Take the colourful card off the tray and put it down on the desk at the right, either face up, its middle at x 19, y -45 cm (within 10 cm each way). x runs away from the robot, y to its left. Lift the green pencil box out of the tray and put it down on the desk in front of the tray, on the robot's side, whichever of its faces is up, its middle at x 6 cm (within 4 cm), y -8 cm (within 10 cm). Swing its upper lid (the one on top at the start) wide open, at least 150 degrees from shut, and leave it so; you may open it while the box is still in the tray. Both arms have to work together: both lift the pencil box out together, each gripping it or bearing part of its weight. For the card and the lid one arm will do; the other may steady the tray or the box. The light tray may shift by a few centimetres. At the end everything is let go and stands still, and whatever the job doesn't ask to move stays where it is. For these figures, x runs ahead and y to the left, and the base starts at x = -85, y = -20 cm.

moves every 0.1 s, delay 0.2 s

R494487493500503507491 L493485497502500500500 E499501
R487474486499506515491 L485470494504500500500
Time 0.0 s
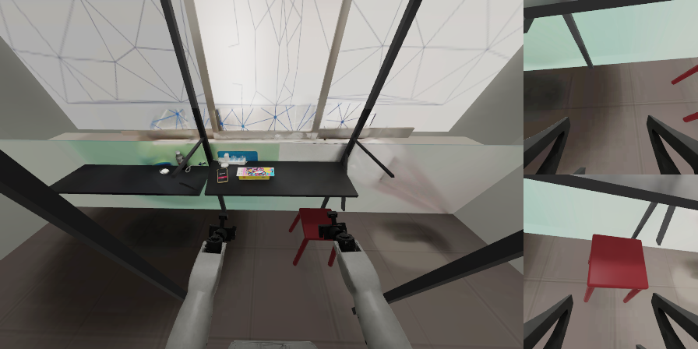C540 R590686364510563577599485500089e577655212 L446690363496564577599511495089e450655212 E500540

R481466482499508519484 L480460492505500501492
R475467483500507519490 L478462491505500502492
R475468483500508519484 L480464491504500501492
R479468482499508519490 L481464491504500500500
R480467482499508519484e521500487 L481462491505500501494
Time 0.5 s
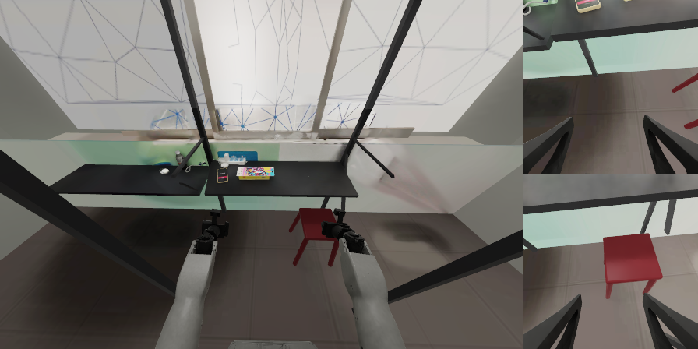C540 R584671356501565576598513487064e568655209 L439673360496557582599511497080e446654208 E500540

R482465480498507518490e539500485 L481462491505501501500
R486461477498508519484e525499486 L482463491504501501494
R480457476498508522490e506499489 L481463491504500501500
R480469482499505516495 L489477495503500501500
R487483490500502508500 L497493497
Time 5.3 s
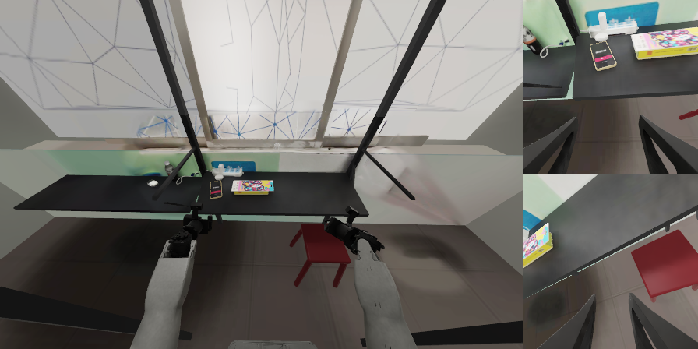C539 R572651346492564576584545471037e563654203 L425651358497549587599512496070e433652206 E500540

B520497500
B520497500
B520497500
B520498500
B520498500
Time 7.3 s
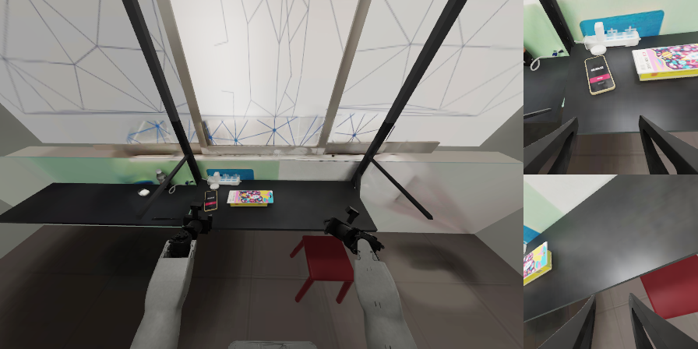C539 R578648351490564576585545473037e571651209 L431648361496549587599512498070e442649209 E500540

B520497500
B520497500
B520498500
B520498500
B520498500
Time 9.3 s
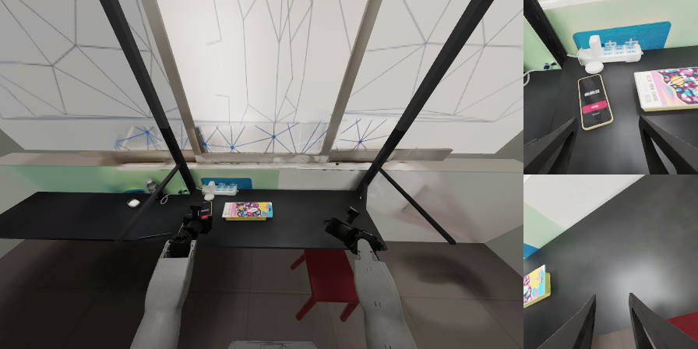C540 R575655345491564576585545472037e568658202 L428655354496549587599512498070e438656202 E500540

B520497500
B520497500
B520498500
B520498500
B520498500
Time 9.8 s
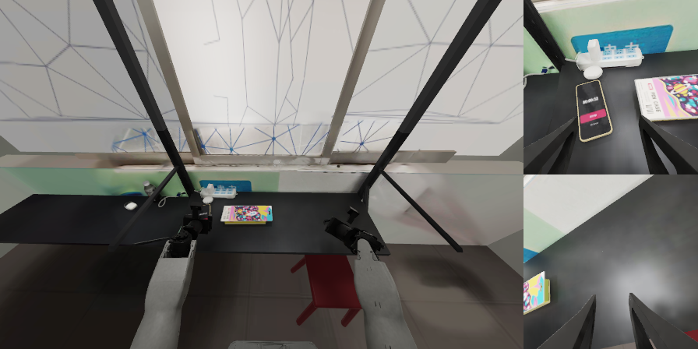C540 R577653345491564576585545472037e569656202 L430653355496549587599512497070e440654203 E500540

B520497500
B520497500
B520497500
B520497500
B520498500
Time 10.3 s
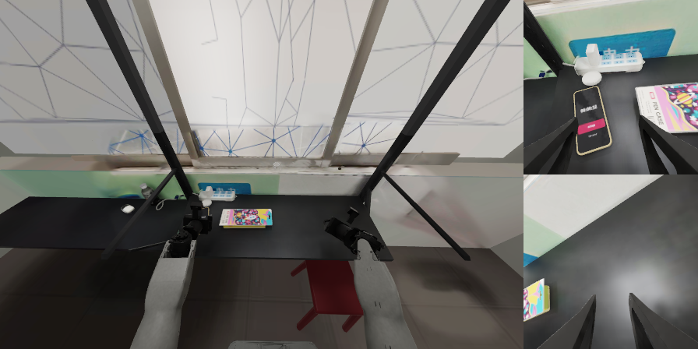C541 R576657342491564576585545472037e568660200 L429657353497549587599512497070e438658201 E500540

B520498500
B520498500
B515498500
B510498500
B505499500
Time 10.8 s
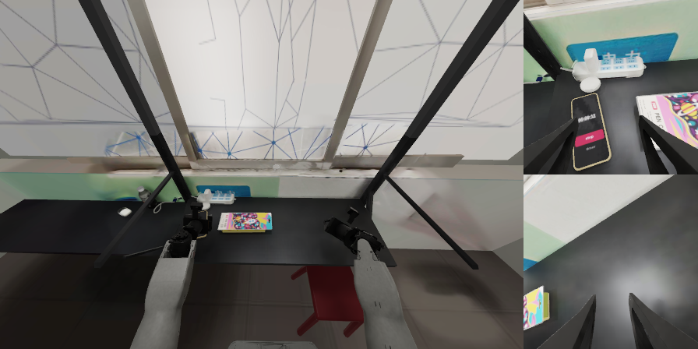C540 R575652346491564576585545472037e567655203 L428652356496549587599512497070e438653203 E500540

hold
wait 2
R485504503496495506500
R470507505493491511500
R480503506495493506500e537499512
R485500507496494506500e530499515
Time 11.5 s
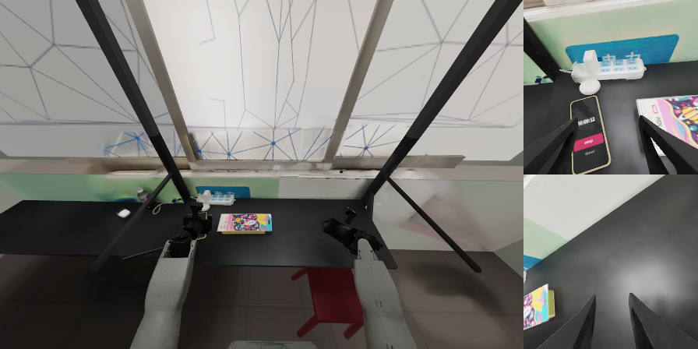C540 R567655345479567571582552475037e569655204 L427652355496549587599512497070e438653203 E500540

R477504507494492509500
R483504506495495506500
R477501506495493507500e520497517
R470503506493491511500e526496520
R484504506496494506500
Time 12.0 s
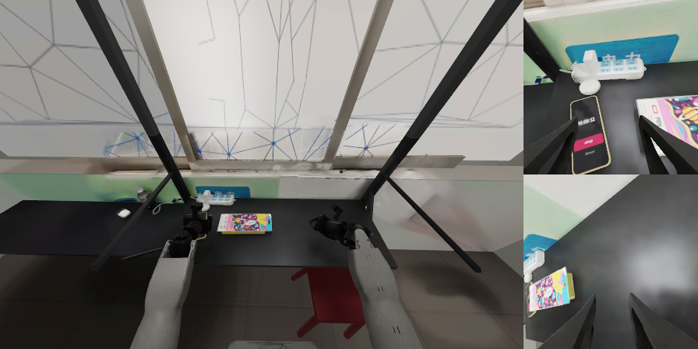C540 R556656347462569562576561479037e579655211 L427652355496549587599512497070e438653203 E500540

R488502509496496506500
R474504507493492510500e518495522
R478505505495494507500e528493518
R482501508496494506500
R482503509494493509500
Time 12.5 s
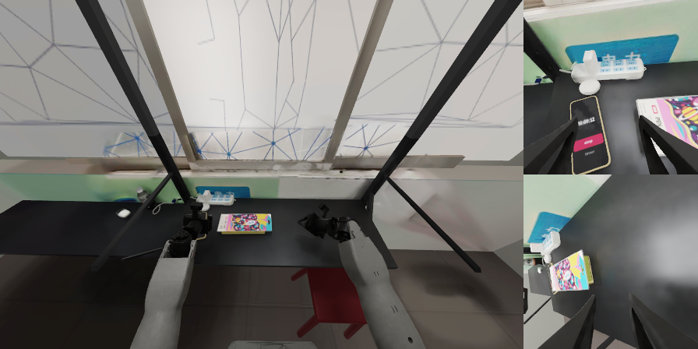C540 R541660348443567547568571482037e586653219 L427652355496549587599512498070e438653203 E500540

R483504507495494507500e521492521
R477506506496495506500e525491520
R479509507496495506500e524490521
R487512510496496505500
R486510508497497504500
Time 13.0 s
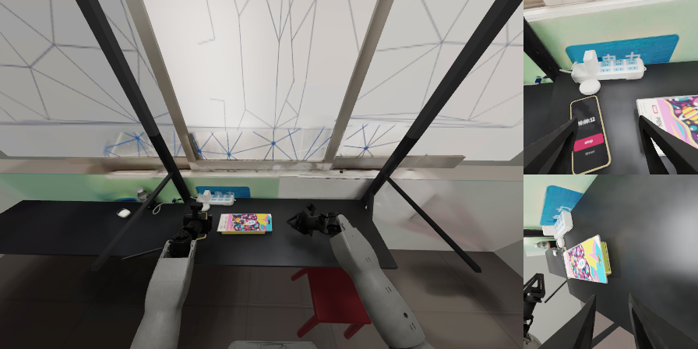C540 R530664350430562534560578482037e594650228 L427652355496549587599512497070e438653203 E500540

R483510505498497503500e513493515
R483509503498498503500e520490515
R494507505499499501500
R505504510500501500500
R497504505e518490512
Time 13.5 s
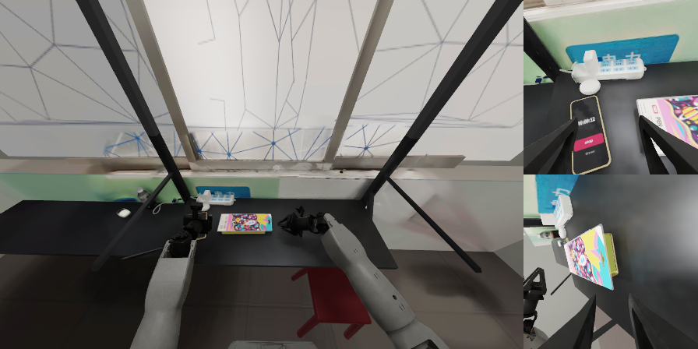C540 R522669352424559528556581482037e599647235 L427652355496549587599512498070e438653203 E500540

R493504502499499501500e523488513
R499504503
R506501510500501500500
R498502506e514491511
R496502502e518489511
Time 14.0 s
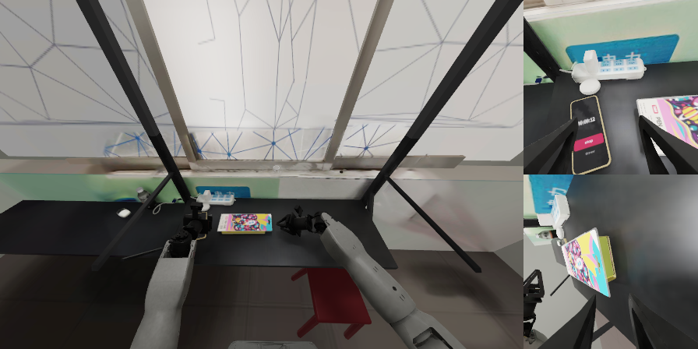C540 R520671353423558526555581481037e605644239 L427652355496549587599512497070e438653203 E500540

R503500502
R510496508
R505497505
R501499502
hold
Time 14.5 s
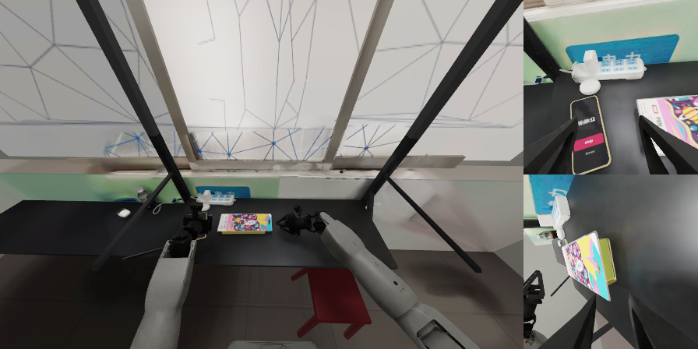C540 R519671353422558526555582481037e608642242 L427652355496549587599512497070e438653203 E500540

hold
R488505506
R476509510
R477506508
R477502505e494497514
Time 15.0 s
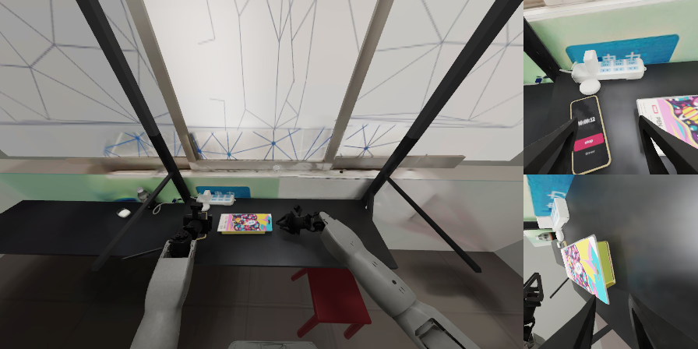C540 R517674356423559526555581481037e607642243 L428652355496549587599512497070e438653203 E500540

R481502507e498495515
R487503510
R494499509
R491501505
R490503503
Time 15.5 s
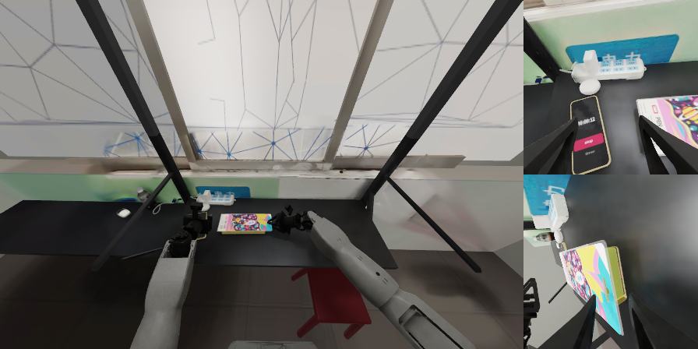C540 R508675358423558526555582481037e603642249 L427652355496549587599512497070e438653203 E500540

R491505503e500496508
R491503502e502495509
R497503503
R503505505
R502508503
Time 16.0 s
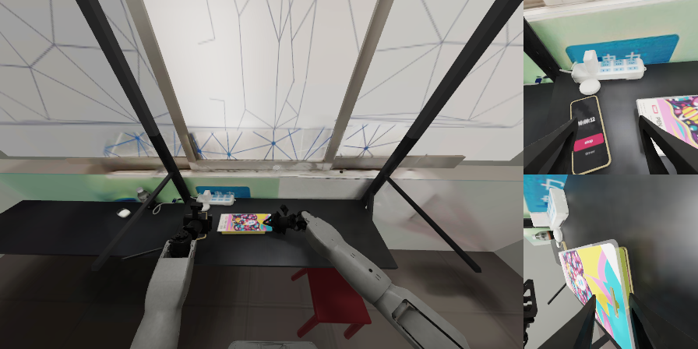C540 R502677358422557525554582482037e601641251 L427652355496549587599512497070e438653203 E500540

R501506501
R501504500
R501504500e504497502
R501504500e504497503
R502503499
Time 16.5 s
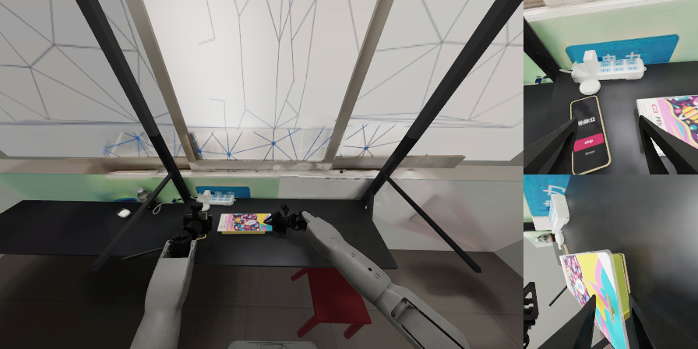C540 R503678359422556526553583481037e601641252 L427652355496549587599512497070e438653203 E500540

R504502500
R502502499
R501502499
R501502499
hold
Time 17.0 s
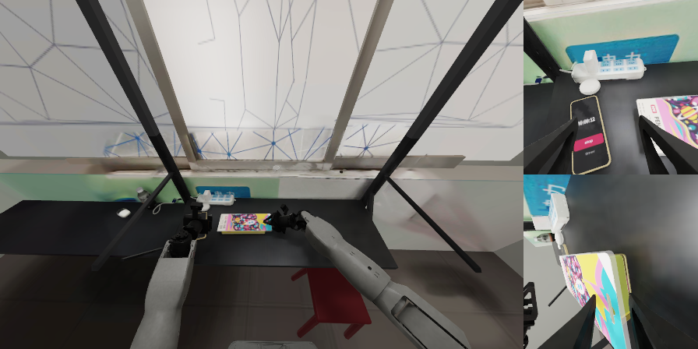C540 R503678360422557526554582482037e602640253 L427652355496549587599512497070e438653203 E500540

R507501500
R513501500
R517501500
R518502499
R515502498
R512502498
R509501498e511495501
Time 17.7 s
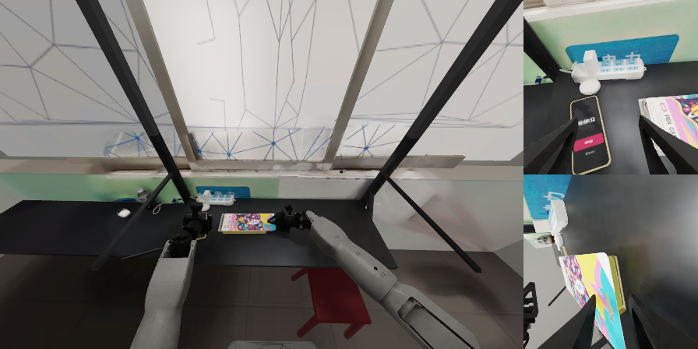C540 R510678360422557527554582481037e606639252 L427652355496549587599512497070e438653203 E500540

R505501498e510495502
R506501498
R507501500
R507501499
R508501499
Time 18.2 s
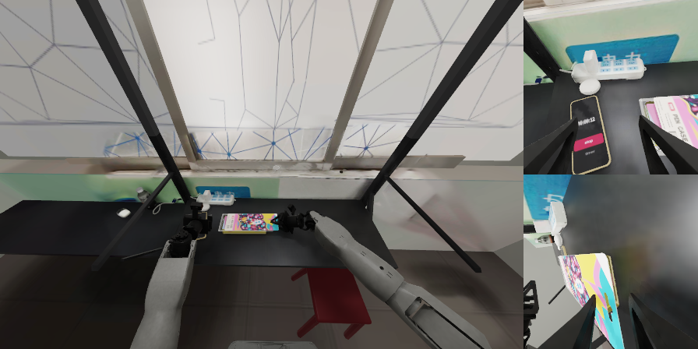C540 R513678360422557527554582481037e610637252 L427652355496549587599512497070e438653203 E500540

R505501499
R502501498
R500501498
R500501498
R500501498
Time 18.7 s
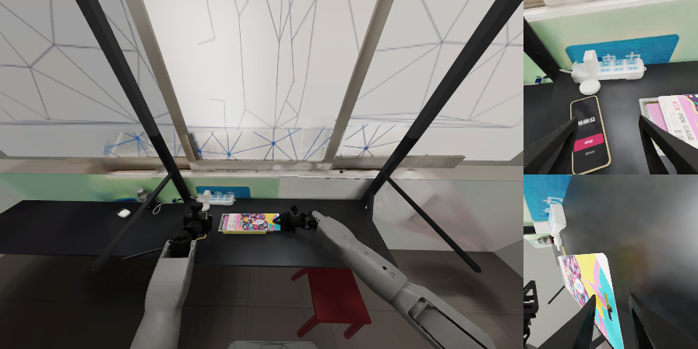C540 R515678360422557527554582481037e611637250 L427652355496549587599512497070e438653203 E500540

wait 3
R499494497501499503500
R499487495502499507500
R499484495504500513486
R498482497506500517486
R498483498506500518482
R498483499505500518490
R500483501505501518490e506497498
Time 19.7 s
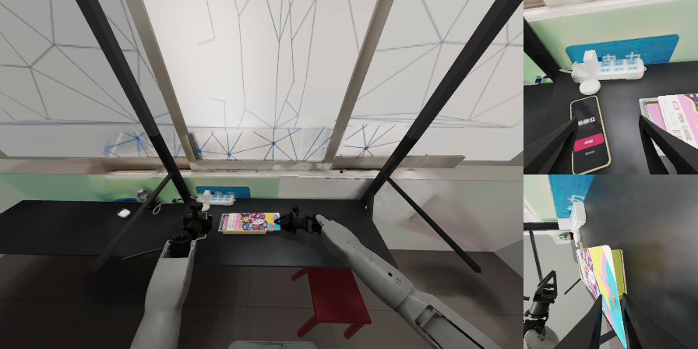C540 R515672357412537529536593489018e613638247 L427652355496549587599512497070e438653203 E500540

R500482502506501518500e507495502
R501489503504500510492
R503492508502501503500
R500493506
R500494505
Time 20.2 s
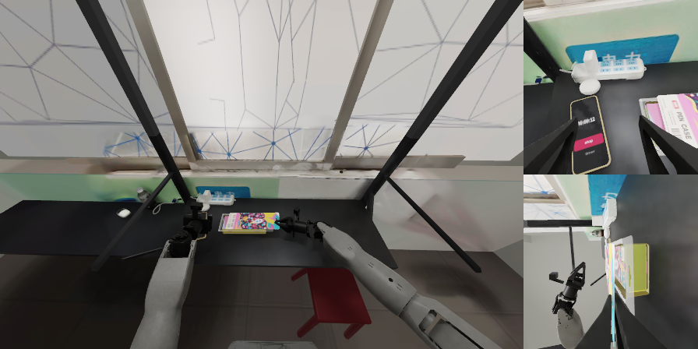C540 R515667356406516530515599494003e615638244 L427652355496549587599512497070e438653203 E500540

R500495504
R500495504
R500496503
R500496503
R499498502
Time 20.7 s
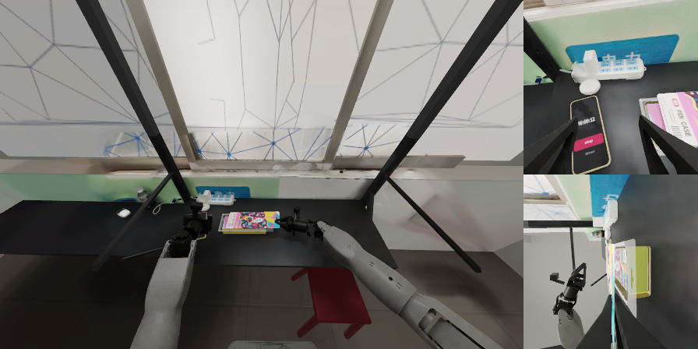C540 R515667357406516531515599495003e615637245 L427652355496549587599512497070e438653203 E500540

hold
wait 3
R506489499
R512478497
R523478495501504500499
R529487495501508500499
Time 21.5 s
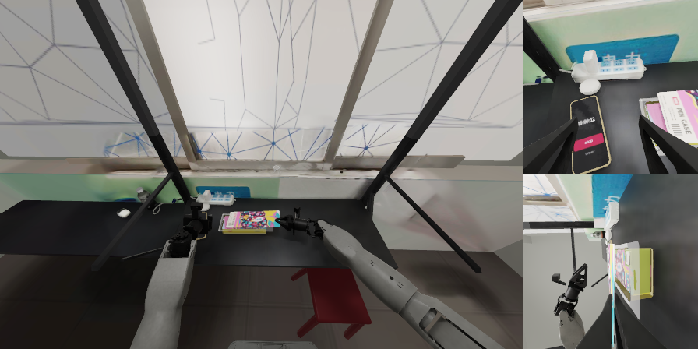C540 R516663357406516531515599495002e617637244 L427652355496549587599512497070e438653203 E500540

R526500490499507500499e523493479
R512507488498503500499e514495487
R510501491499502500499
R510496494500503501499
R510495494500503501499
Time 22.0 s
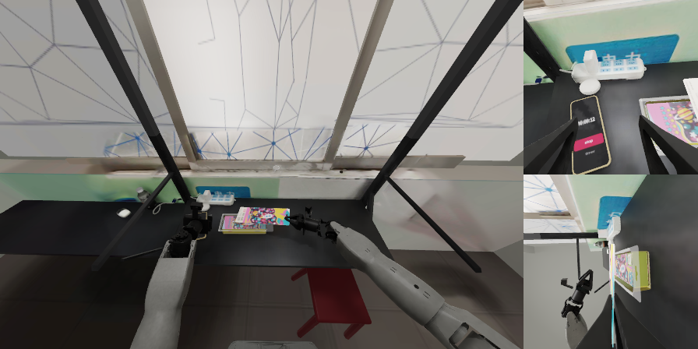C540 R527660356410516541515599493002e625633238 L427652355496549587599512497070e438653203 E500540

R511500495499503500499
R508501494499502500499e501503487
R506498495500502501499e498505487
R505499495500502501499
R502501493
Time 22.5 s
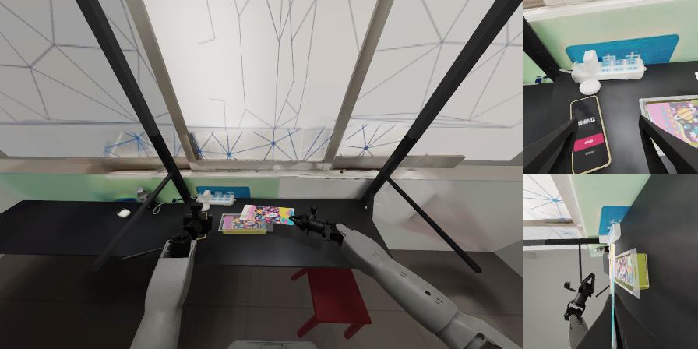C540 R534656356413516547514599493002e628633234 L427652355496549587599512497070e438653203 E500540

R503500494500501500499
R502500496e498503493
R501500497e497504494
R498501497
R495501495
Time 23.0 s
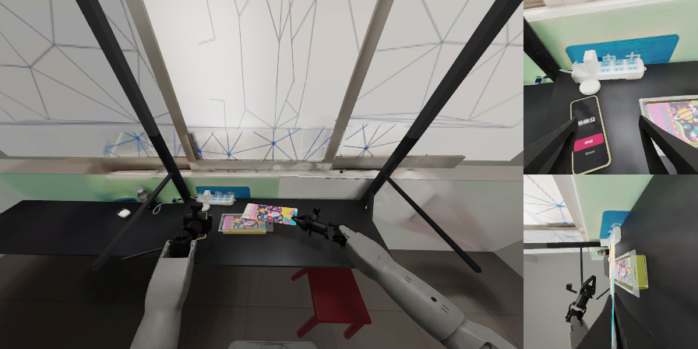C540 R536656355415516549514599493002e628633231 L427652355496549587599512497070e438653203 E500540

R496501496
R497501496
R497500497
R498500498
hold
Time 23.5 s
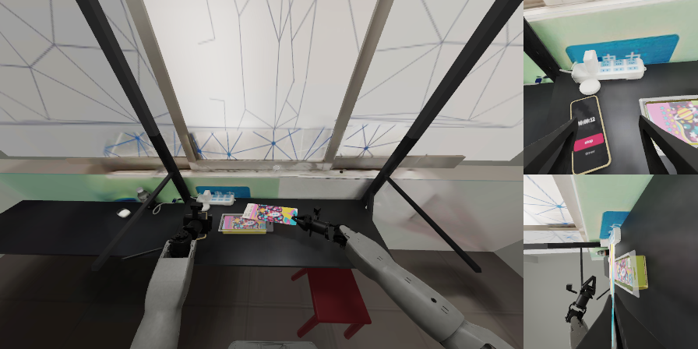C540 R535657355414516549514599493002e628634230 L427652355496549587599512497070e438653203 E500540

hold
R515502497499506500499
R530504494499512500499
R535507492499513499499
R538510491498513498499e504502464
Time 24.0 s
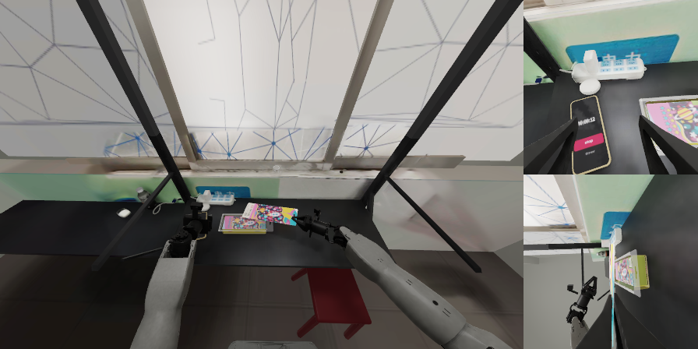C540 R538656353417515554512599492002e628634226 L427652355496549587599512498070e438653203 E500540

R538506492499514499499e499505463
R534505492499514500499
R531512488498513500499
R534510489498513499499e496503466
R537505493499513499499e493504468
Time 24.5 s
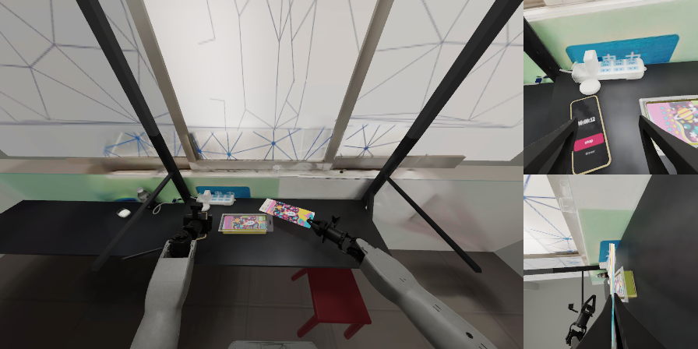C540 R555660350432517571512598488002e631634211 L427652355496549587599512497070e438653203 E500540

R534510494498512499499
R526521489496509499499
R526518492496508498499
R530518495495508497514e491505483
R530522495494507496500e488507483
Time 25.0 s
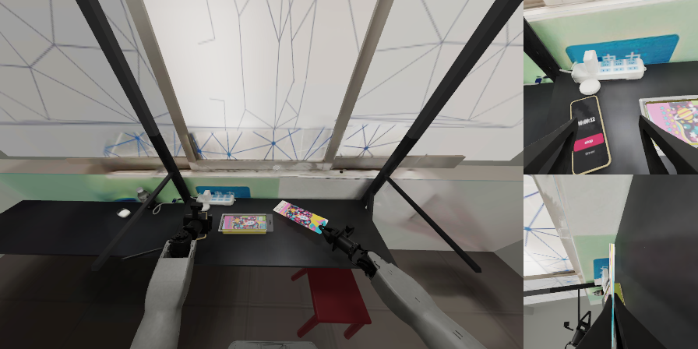C540 R571665346446522581512598482002e629634199 L427652355496549587599512497070e438653203 E500540

R520515497497505498500
R505524495492502497496
R503525499489501495494
R503523502487501492504e492506508
R504518504487501491506e490508510
